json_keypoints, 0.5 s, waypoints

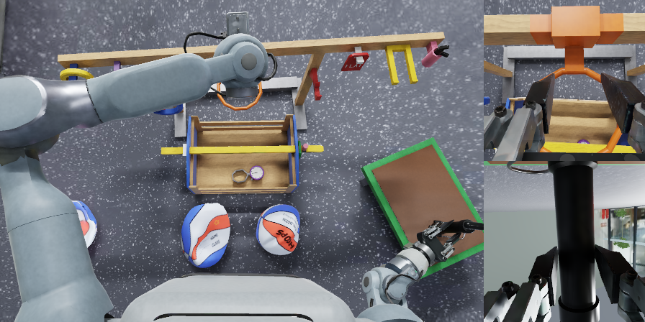R 190 -613 255, 53 -83 -19, 84 54 -1, 34. L 602 6 448, 50 3 -87, 6 -100 0, 42. Camera 155 -8 1213, 24 1 -97, 0 -100 -1
{"right": {"points": [126.9, -513.6, 277.6, 167.5, -627.6, 255.4, 212.9, -598.6, 255.1]}, "left": {"points": [542.6, 2.2, 552.5, 604.2, -24.9, 448.4, 600.2, 36.7, 448.4]}}

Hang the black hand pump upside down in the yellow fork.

{"right": {"points": [127.3, -515.1, 296.3, 173.5, -625.7, 275.0, 207.9, -603.8, 274.9]}, "left": {"points": [542.4, 1.7, 552.1, 604.0, -25.7, 448.1, 600.0, 36.5, 448.0]}}
